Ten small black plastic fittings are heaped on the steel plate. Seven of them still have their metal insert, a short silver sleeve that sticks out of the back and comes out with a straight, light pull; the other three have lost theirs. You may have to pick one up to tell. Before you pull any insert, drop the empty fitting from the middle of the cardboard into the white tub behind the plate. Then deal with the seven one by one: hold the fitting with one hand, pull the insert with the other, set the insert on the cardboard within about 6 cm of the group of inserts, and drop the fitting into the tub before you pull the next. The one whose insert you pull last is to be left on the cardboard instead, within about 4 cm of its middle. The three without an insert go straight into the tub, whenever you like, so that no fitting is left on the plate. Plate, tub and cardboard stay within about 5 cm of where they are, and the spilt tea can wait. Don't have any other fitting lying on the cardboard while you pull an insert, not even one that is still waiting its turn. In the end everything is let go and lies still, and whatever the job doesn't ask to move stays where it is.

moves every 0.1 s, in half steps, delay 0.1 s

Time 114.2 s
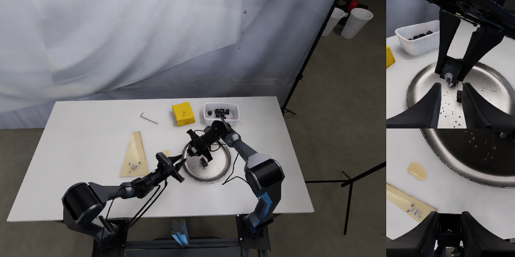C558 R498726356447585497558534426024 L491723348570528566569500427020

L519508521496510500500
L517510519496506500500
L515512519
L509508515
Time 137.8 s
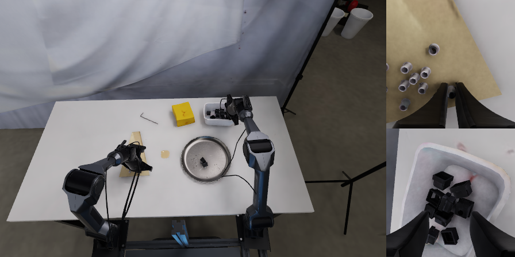C558 R551738423494588547525547415042 L433758346501600503597499476008

R456512424482492499500 L496502496498500502505
R461510440486494499500
R461508438486494497500 L500482498500500500500
R459508434486492497500 L500464496502500498500
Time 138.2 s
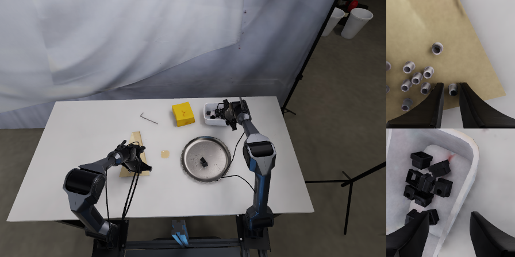C558 R547739413493591540528540413042 L433759346501600502597500476015

R456512422482490497500 L500448496504500498500
R465510440486492499500 L500452500506500498500
R465510438486492497500 L498452498516500497506
R460510432484492497500 L496450494524498495506
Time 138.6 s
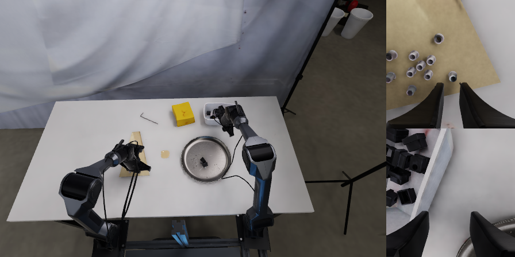C558 R541740403493594533533533411042 L432754344501600503597500476016

R456512420482490497500 L495446488530498494500
R463510438486492497500 L496460492524498493500
R465510436486492497500 L496460496528498494500
R462512430484490497500 L496458494532498492500
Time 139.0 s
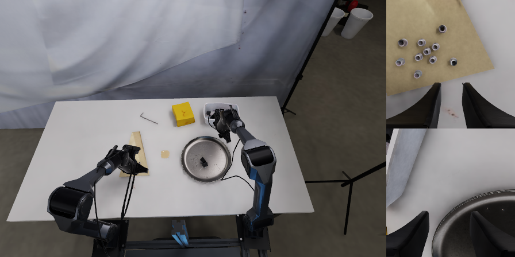C558 R536742392493597525538526411042 L431747341503599514597500477020

R460512424484490497500 L496454492536498492500
R456514418482488495500 L495450490541498490500
R456514418482488495500 L495446490545498488500
R467510436486490497500 L496456494536498492500
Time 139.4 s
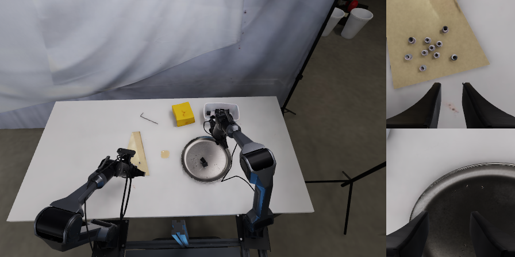C558 R530743382494598517544518412042 L430741338507595531598500478020

R471510442488490497500 L498458498534498492500
R471508446488492497500 L498460498532498492500
R476508453490492497500 L500464498528500494500
R476508455490494497500 L500474502518500495500
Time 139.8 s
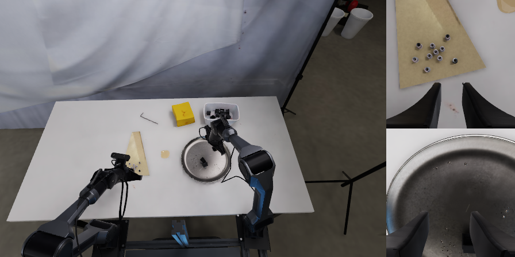C558 R526745373495599511549512414042 L429736336510588546598500480020

R480506461492494498500 L502482506512500497500
R482506465492494498500 L504488508508500498500
R486504469492496498500 L504488508508500498500
R488504471494496498500 L504488508508500498500
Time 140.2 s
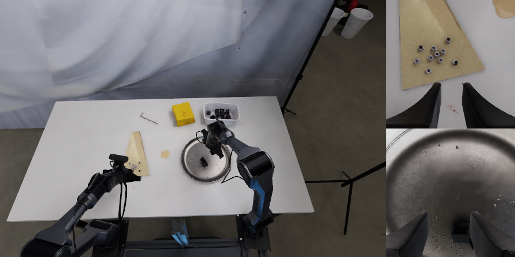C558 R523745369496600508552509415042 L429735336510587549598500480020

R488504471494498498500 L504488508508500498500
R487504473494498498500 L504490506506500498500
R487504473494496498500 L502494502
R491504477494498498500
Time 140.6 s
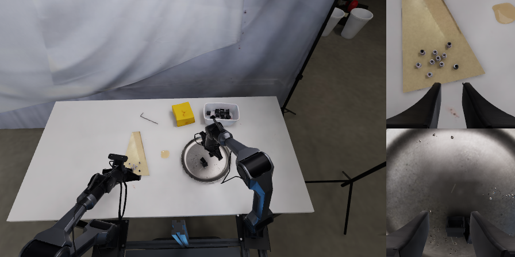C558 R522746366496600506554507416042 L429734337510585552598500481020

R493502482
R495502486
R497502488
R497502490
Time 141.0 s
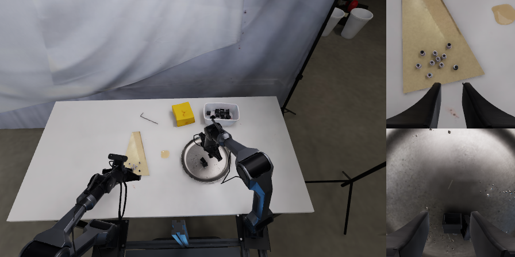C558 R521746365497600505555506416042 L429734337510585552598500481020

R497502490
R497502490
R498502494
hold
hold
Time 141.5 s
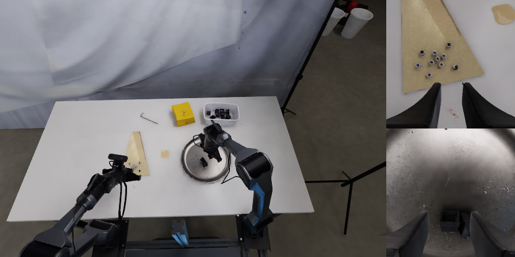C558 R521746363497600504555504416042 L429734337510585552598500481020

hold
R500522500 L520496505508508498500
R500546502 L538494508516516495500
R498562504500502500500 L551490511520520493500
R496570508 L557488511523522491500
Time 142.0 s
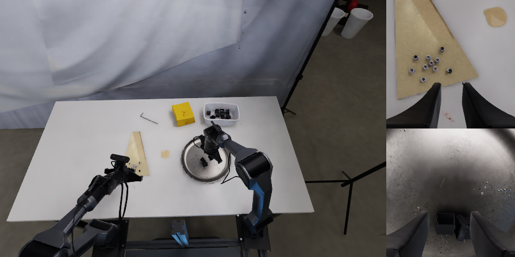C558 R522749362498600502554503416042 L432733337514582555597500475020

R495556510 L561486513525522489500
R495544510 L563484513525522489500
R495526510 L567484514523522489500
R496516508 L569486514523522489500
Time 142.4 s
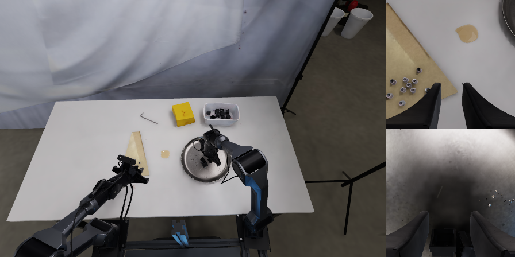C558 R521757362498600502554502416042 L442731339526573563593499463020

R488510501 L567490514519520489500
R482508497 L565494514517520489500
R476508493 L561494513515518491500
R474508491 L559496511515518489500
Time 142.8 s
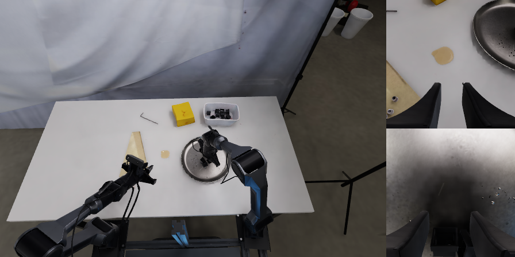C558 R520758362498600502554503416042 L453728341538563568588499452020

R474508491 L557496511513516491500
R474508491 L558496509513516491500
R482508495 L554496509511512491500
R490508499 L550494511511510491500
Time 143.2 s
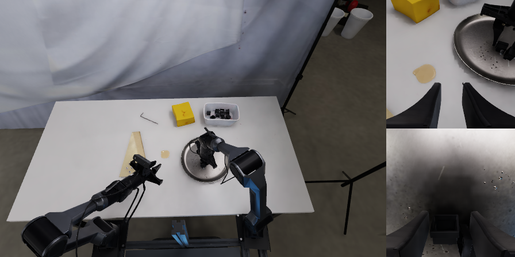C558 R516758360498600502554503416042 L463727342548555568582499443020

R496508504 L545494512511510491500
R496508504 L545494514510508493500
R496508504 L545492514510508493500
R496508504 L543490514510508493500
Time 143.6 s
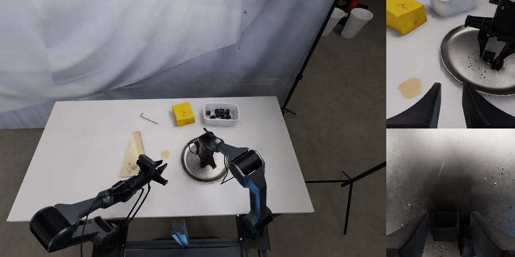C558 R516758359498600502553503416042 L470727343554549568579499438020

R496508504502500502460 L539490514510506493500
R498508502502500500460 L537490514508506492500
R500506500500500500473 L537490514508506492500
R500504500500500500475 L535492514508504492500
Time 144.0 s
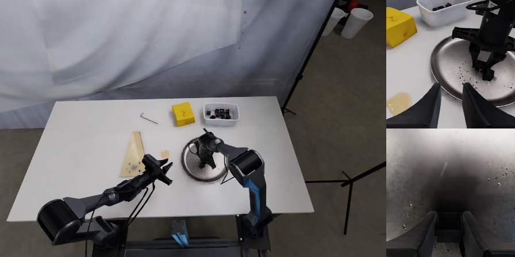C558 R515758360498600503553504416026 L476725344559544568576499435020

R500474500500500500475 L533494512508504492500
R500444498500500502475 L531494512508504492500
R486420495497496514490 L529494512506504494500
R470402494497494526490 L529492512506504494500
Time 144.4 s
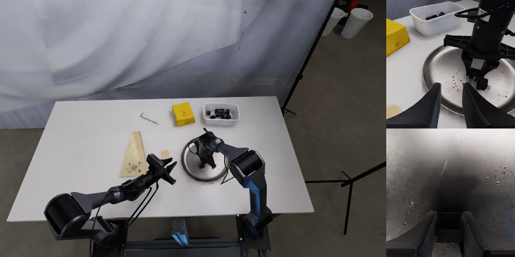C558 R515756360497600503553504416026 L480725345563539568574499432020

R472424495497492522490 L521494511504502496500
R472434497497490526490 L519496511504502496500
R468436496496488532490 L519498511504502496500
R462426494496486540490 L524498509504502496500
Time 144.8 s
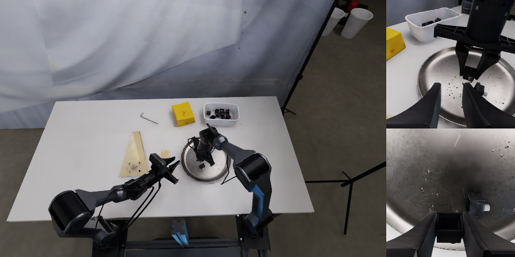C558 R509746358484599501556510418026 L483724346565536567572499431020

R458422494498484542490 L524496509506502494500
R470438496500488530490 L518496509504502496500
R474444499503488526490 L513496511
R478448499503490524490 L513498511502500498500
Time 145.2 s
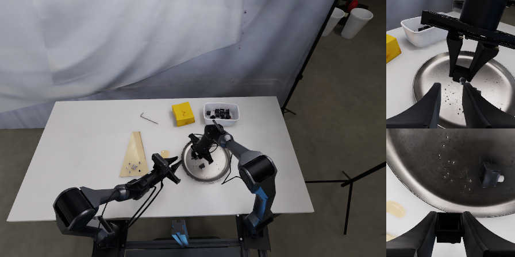C558 R503738357466594497558519421026 L486723346567533567571499430020

R480448499503490524490 L514500509
R482452499503490522490 L512500509502500498500
R488462499503492516490 L510500509
R492464500503494514490 L510500509502500496500
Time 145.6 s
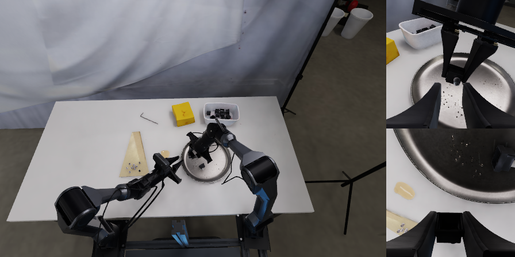C558 R500734357456590496559526423026 L487723346567532567571500429020

R492464500503494512490 L512500509
R492464500501494514490 L512498509502500496500
R496470500501494510490 L512498509
R496468500501494510490 L514498509502500498500
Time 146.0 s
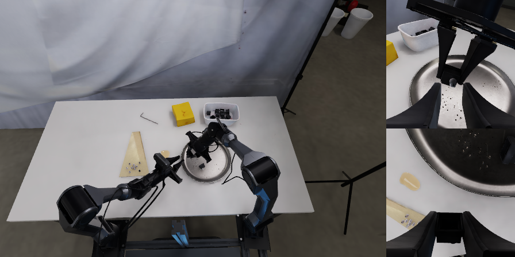C558 R498732356451587496558529424026 L488723346568530567570500429020

R494466500503494512490 L516498509504502496500
R494466502503496510490 L514500509
R498470502504496508490 L510500509
R502474502504498506490 L506500506
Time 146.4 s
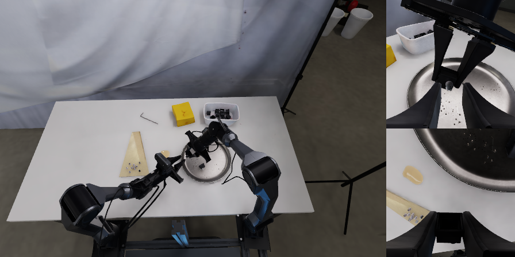C558 R496730356448585495558531425026 L490723347569528567570500428020

R502476502504498504490 L506500506
R502476502 L506500506
R504478502 L504500506
R502482502 L502500504
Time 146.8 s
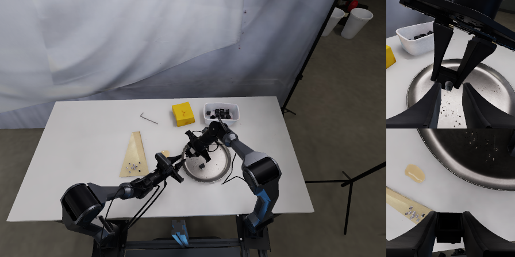C558 R496729356447585495558532425026 L490723347569528567570500428020

R502488502
R500494500
hold
hold
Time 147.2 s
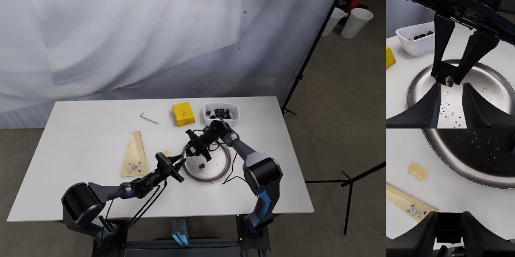C558 R497727356446584496558533426026 L491723348569528567570500428020

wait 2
L506508508
L511514515502500496500
L515516519
L515512521504500496500
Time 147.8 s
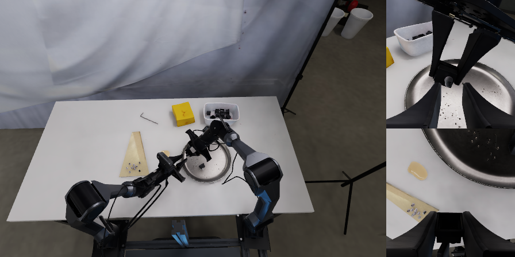C558 R497727356446584496558533426026 L492724349570527567569500428020

L515508521
L515506521
L509502515
L504500508
